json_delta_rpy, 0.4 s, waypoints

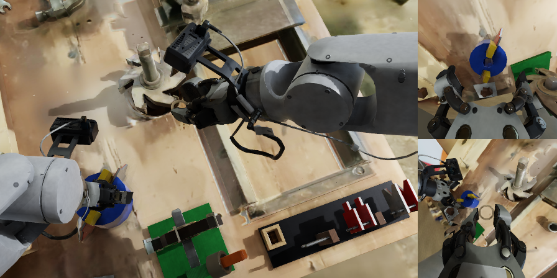R 475 9 216, 37 68 -63, 68 -66 -32, 33. L 405 200 101, 14 -6 -99, -35 -94 0, 119. Camera 223 42 798, 30 -9 -95, -29 -96 0

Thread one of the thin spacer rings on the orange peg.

{"right": {"position": {"x": -50.2, "y": -16.4, "z": -5.4}, "rotation": {"roll": 7.9, "pitch": 0.0, "yaw": 1.5}, "grip": 0.24}, "left": {"position": {"x": -0.4, "y": -0.7, "z": -0.3}, "rotation": {"roll": 0.0, "pitch": 0.0, "yaw": -0.1}, "grip": 1.00}}
